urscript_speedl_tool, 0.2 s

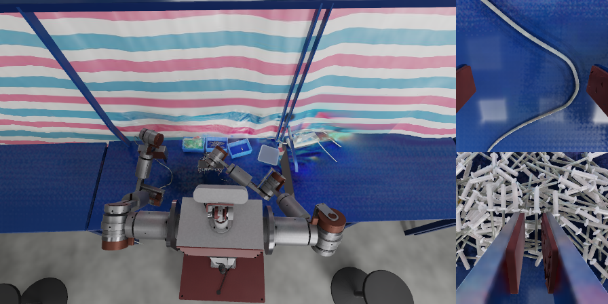R -97 1395 665, -4 92 39, 100 6 -2, 11. L -422 1314 654, -1 100 -2, 100 0 -5, 84. Camera 1421, 1 88 48, 100 -1 0

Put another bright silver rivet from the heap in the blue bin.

speedl(in_tool([0.002, -0.001, -0.002, 0.01, 0.01, -0.01]), a=5) # right
rq_move(234) # right
speedl(in_tool([0.000, 0.000, 0.000, 0.00, 0.00, 0.00]), a=5) # left
rq_move(0) # left
